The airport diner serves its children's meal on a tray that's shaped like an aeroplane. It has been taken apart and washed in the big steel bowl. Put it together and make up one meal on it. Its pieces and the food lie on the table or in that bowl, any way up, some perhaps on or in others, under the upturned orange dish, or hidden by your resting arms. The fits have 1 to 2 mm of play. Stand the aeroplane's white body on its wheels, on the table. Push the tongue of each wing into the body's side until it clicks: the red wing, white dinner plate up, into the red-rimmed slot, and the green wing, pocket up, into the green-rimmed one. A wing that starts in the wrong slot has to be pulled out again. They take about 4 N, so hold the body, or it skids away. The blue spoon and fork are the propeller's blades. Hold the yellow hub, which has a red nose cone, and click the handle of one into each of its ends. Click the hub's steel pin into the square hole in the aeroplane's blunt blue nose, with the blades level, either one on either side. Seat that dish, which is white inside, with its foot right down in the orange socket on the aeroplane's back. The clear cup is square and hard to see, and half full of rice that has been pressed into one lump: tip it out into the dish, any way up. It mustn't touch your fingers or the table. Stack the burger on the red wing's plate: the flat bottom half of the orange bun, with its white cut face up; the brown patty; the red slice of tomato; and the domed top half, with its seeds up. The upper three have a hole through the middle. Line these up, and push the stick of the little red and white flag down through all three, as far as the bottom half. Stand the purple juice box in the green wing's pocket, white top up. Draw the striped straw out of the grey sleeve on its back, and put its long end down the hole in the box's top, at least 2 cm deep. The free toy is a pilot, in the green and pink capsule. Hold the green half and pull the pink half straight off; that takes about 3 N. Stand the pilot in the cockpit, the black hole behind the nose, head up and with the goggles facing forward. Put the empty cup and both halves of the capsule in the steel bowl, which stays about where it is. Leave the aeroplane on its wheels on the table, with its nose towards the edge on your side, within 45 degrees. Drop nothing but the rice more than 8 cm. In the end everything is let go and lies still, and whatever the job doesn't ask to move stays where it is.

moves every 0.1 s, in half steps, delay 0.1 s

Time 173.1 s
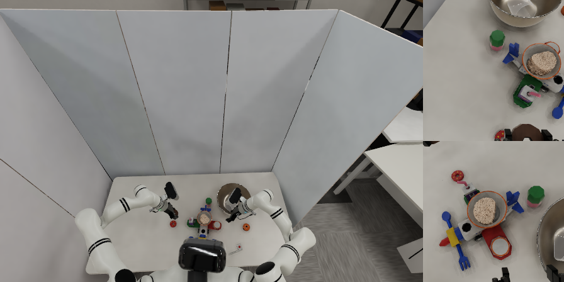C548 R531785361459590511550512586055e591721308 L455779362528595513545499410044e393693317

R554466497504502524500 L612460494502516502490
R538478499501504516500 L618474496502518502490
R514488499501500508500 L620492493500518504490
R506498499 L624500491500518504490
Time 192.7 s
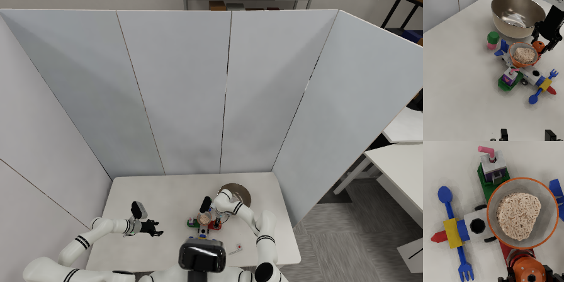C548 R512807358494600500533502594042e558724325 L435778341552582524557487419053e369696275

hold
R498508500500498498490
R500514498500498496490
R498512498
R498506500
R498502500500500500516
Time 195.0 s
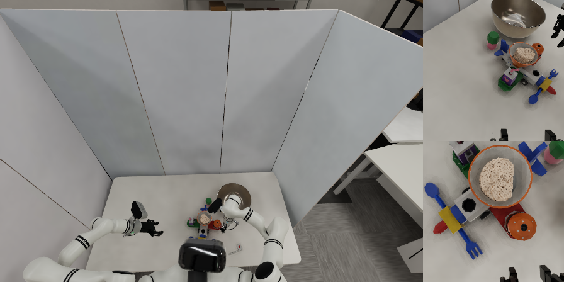C548 R525802347497600500566502575037e571727318 L435778341552582524557487419053e369696275

R565534444500548498500
R567534444498550498500
R558530451498542498500
R549524460498534498500
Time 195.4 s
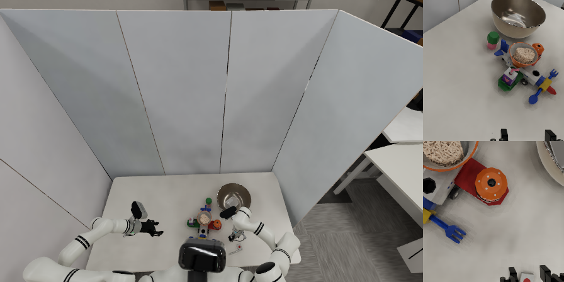C548 R538809336499600500588501547037e580734305 L435778341552582524557487419053e369696275

R534516473500526498500
R524512482500518498500
R511506491500508500500
R504502498
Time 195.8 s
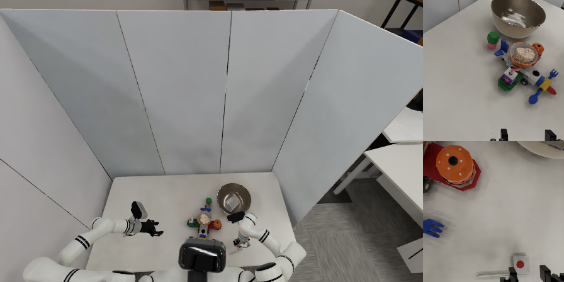C548 R544812331500600500595500532037e583736297 L435778341552582524557487419053e369696275

hold
hold
R498522500
R496544498
R495548494
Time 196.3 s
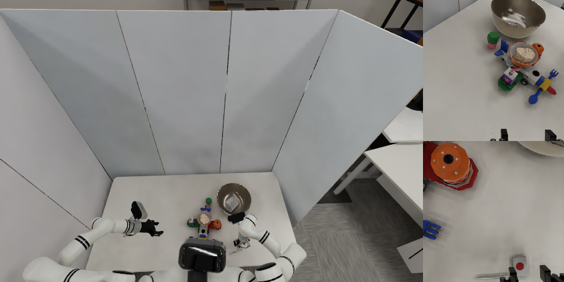C548 R545814331500600500595500532037e584737296 L435778341552582524557487419053e369696275

R498542498
R498530498
R498522498
R498512498
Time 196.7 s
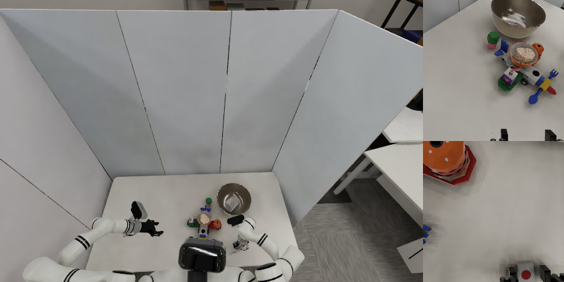C548 R544823331500600500595500531037e582739294 L435778341552582524557487419053e369696275

R498506498
R498502498500500500471
R498502498500500500471
R500502498498500500482
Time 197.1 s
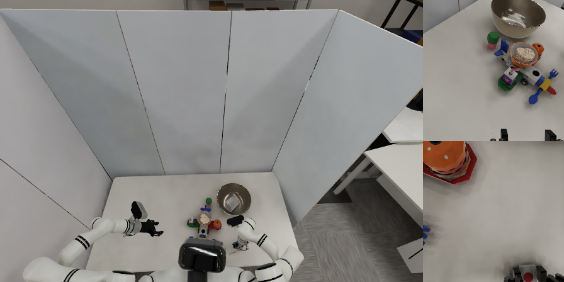C548 R544824331500600500595500531023e582739294 L435778341552582524557487419053e369696275

R498500498498500500487
R498500498500500500487
R500500498500500500487
hold
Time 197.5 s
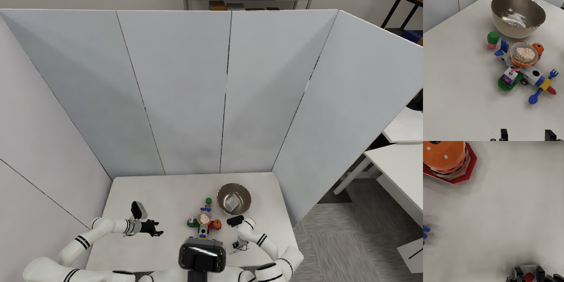C548 R544824330500600500595500531021e581739294 L435778341552582524557487419053e369696275

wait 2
R500486500
R500472500
R492462497498504504490
R485462487495508507490
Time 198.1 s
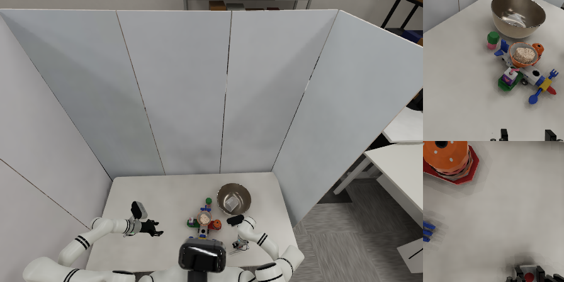C548 R543821330499600499595501531021e582739294 L435778341552582524557487419053e369696275

R454476458483518516490
R426492434474528524490
R413498421468532529490
R413498421468534529490
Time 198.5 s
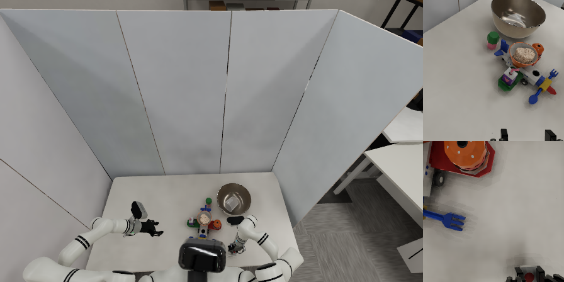C548 R533816320485598487598516514021e580741292 L435778341552582524557487419053e369696275

R413496423468534527490
R411496425470534529490
R412486437470534529490
R417476445466536527490
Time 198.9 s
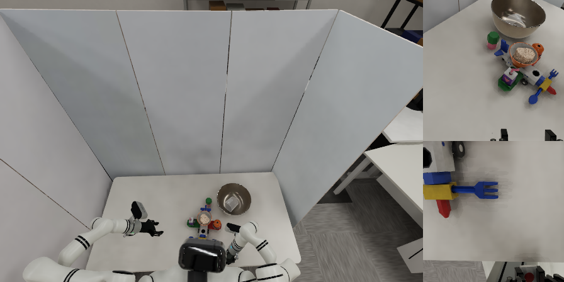C548 R515815305461588472592536484021e575746284 L435778341552582524557487419053e369696275

R422468463468534525490
R427464470468534523490e492506481
R428458478468534521490e497504484
R434454484468534521490
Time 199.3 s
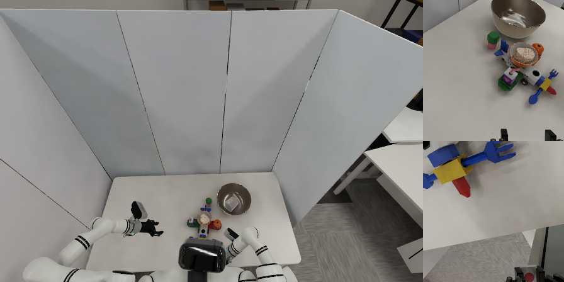C548 R499809297439572466577543452021e571748278 L435778341552582524557487419053e369696275

R433452488466534523490
R433452488466536523490
R438450497464536521490e493502470
R442448507464536523490e500500476
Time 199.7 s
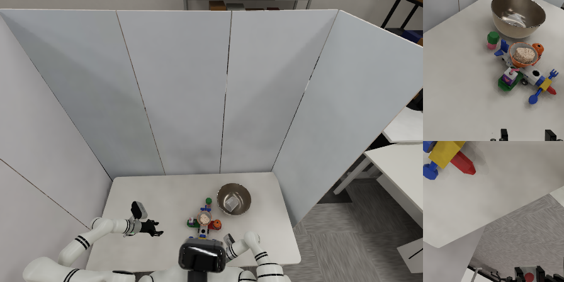C548 R486799294421552468555537425021e568750272 L435778341552582524557487419053e369696275

R457452518466534521490
R466454521466532519490
R467452531466530519490
R469452535464532519490e501498486
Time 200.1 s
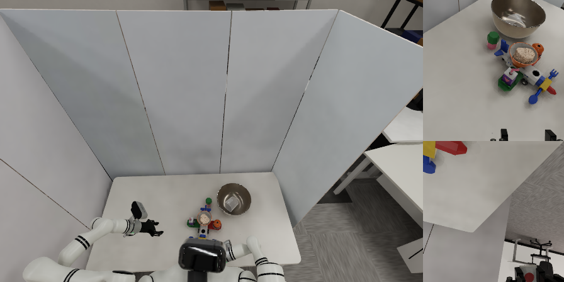C548 R477789298408532478530521407021e566750267 L435778341552582524557487419053e369696275

R482470522479518512490e511496491
R501496508496506502490
hold
hold
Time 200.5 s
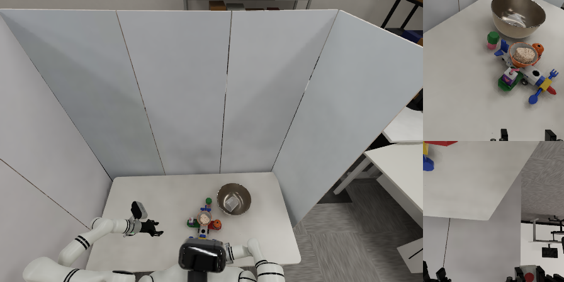C548 R474784302404523485518511402021e566750265 L435778341552582524557487419053e369696275

hold
hold
R491480517485512507490
R481460534467526517490
R482454544462532523490
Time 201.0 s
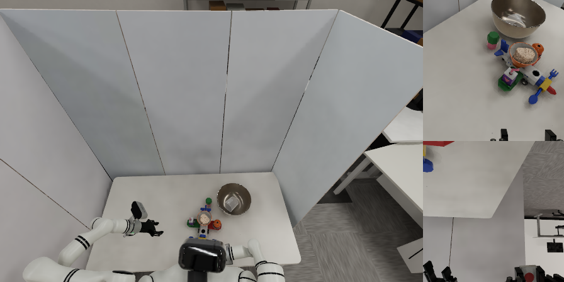C548 R473781304402519489512504401021e566750264 L435778341552582524557487419053e369696275

R488458547462532523490e498496476
R496464551464532521490e508494481
R507474554464532519490
R515480555462530521490
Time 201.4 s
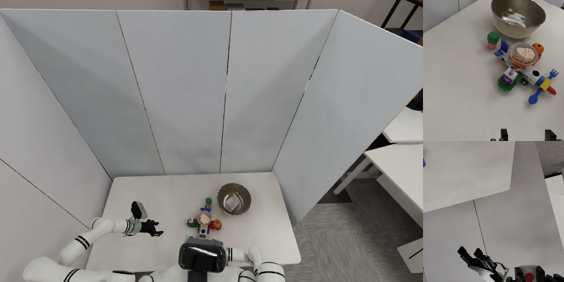C548 R470773312400503507493481402021e564750260 L435778341552582524557487419053e369696275

R517476557462530525490
R521480560462530525490e499496486
R524482562462530525490e505496488
R533492559462528523490
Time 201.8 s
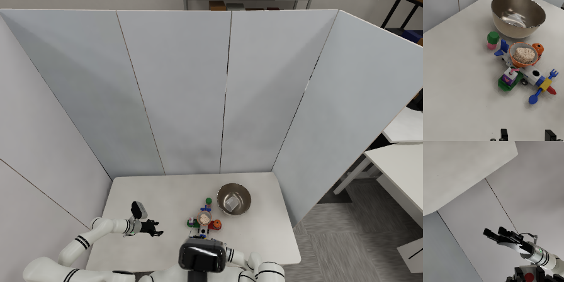C548 R474768326406490532478449417021e560749255 L435778341552582524557487419053e369696275

R533494555464528523490
R535498555464528525490
R541500553464528527490e492494481
R549510550464530527490e496494482
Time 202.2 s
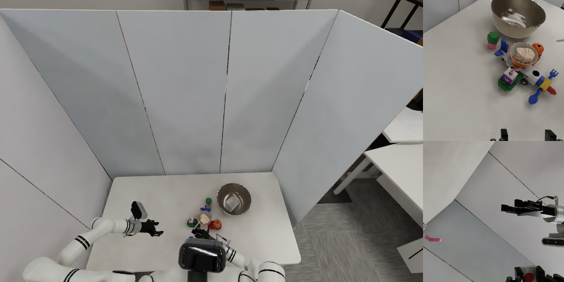C548 R481767337416486553475425439021e558749251 L435778341552582524557487419053e369696275

R556520547462530527490
R560528543462528529490
R560526539467528531490
R562528539466530529490
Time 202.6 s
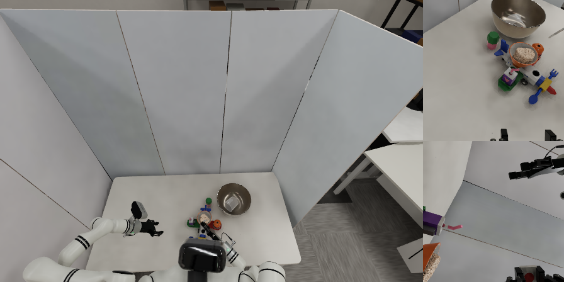C548 R493771347432486572483407467021e555748247 L435778341552582524557487419053e369696275

R562528539466530529490e497494486
R562528539466528529490e505494490
R563534537466526529490
R540536521479518518490
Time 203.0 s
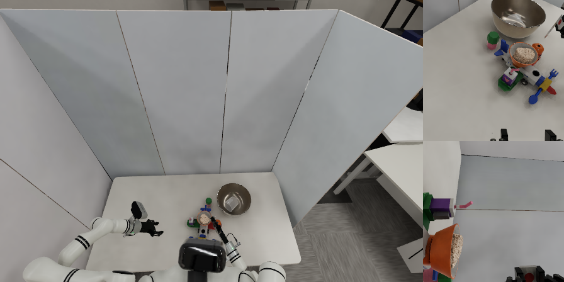C548 R505777355451494587500400493021e553747245 L435778341552582524557487419053e369696275

R515538509493508507490
R504532504e512510523
R498518502e518508523
R502508502
